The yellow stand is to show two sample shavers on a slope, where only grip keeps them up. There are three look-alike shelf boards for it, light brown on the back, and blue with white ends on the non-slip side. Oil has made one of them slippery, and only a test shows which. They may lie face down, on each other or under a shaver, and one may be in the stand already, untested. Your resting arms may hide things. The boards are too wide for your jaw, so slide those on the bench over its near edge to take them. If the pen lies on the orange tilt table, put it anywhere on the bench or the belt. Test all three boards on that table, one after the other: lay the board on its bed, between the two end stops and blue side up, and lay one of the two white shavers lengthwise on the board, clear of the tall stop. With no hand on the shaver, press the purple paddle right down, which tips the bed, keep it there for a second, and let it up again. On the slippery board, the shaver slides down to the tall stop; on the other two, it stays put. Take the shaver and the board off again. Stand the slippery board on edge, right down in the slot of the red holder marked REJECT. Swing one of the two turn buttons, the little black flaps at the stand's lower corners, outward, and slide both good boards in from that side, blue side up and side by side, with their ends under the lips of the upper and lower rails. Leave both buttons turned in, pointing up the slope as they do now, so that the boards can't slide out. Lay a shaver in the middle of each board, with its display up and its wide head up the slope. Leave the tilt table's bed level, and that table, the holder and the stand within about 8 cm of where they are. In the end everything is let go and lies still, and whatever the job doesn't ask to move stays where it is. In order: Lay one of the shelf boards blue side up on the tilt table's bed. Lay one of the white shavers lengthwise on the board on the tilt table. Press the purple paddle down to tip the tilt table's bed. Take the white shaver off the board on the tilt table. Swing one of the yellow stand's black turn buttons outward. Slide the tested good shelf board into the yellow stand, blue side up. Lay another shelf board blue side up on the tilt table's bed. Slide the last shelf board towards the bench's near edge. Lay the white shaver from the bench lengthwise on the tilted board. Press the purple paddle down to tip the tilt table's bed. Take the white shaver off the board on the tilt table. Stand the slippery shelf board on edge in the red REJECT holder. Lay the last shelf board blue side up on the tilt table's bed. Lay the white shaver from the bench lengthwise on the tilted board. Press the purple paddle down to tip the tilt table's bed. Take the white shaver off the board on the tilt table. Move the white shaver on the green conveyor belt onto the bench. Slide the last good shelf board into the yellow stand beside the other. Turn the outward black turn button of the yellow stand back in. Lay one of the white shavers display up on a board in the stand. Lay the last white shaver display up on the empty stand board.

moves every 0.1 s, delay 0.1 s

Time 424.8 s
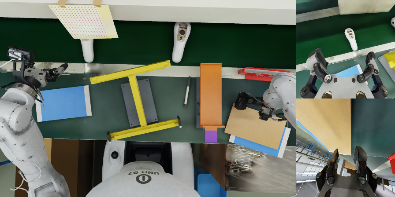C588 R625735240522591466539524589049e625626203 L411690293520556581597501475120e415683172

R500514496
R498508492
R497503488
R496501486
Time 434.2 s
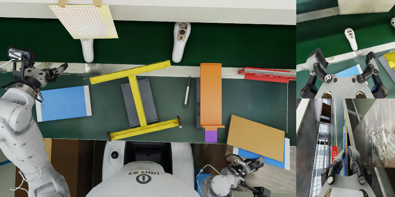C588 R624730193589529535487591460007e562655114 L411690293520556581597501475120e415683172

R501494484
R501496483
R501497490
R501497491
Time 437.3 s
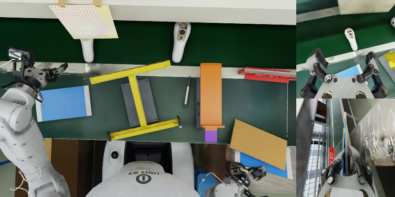C588 R624727185589535531484585450006e562647109 L411690293520556581597501475120e415683172

R503490519492499502494
R503490519491499502494
R504489519491500503494
R504490519491500503494
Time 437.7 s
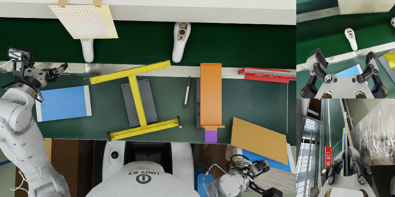C588 R625723192587542525481577439007e565649111 L411690293520556581597501475120e415683172

R504489519491499503494
R504489519491499503494
R501492507495500501494
R499496496
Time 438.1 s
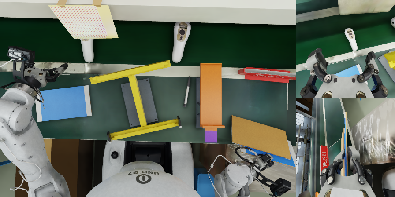C588 R627720197585549520478567429006e567653113 L411690293520556581597501475120e415683172

R498500487
R497501486
R498501491
R497502492
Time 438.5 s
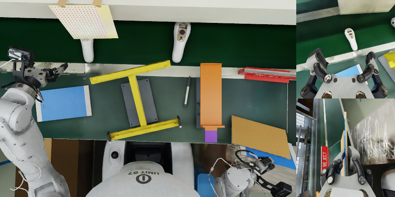C588 R626719194586548519479567429006e567650111 L411690293520556581597501475120e415683172

R497501492499500501494
R497501491
R498501492
R498501492
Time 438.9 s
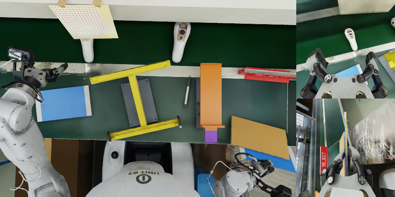C588 R626719191585548519478566428006e566647110 L411690293520556581597501475120e415683172

R498501492
R498501493
R498501496
R498501498
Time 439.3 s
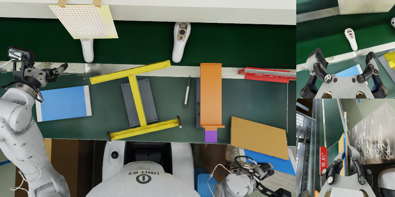C588 R626719188585548519478566428006e566645109 L411690293520556581597501475120e415683172

R498501500
R498502500
R498501500
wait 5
R498501493
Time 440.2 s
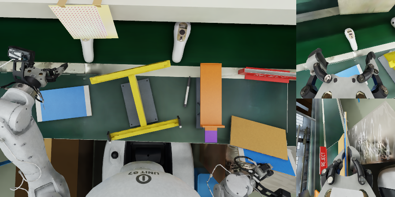C588 R625719188585549519478566428006e565644109 L411690293520556581597501475120e415683172

R497501486
R496501481
R496501480
R496501480
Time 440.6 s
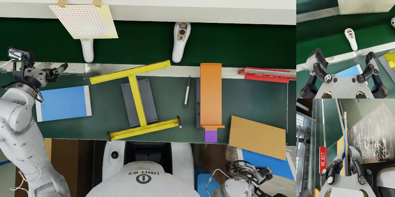C588 R624719183585549519478567429007e565639107 L411690293520556581597501475120e415683172

R496501480
R496501481
R497502482
R498502484
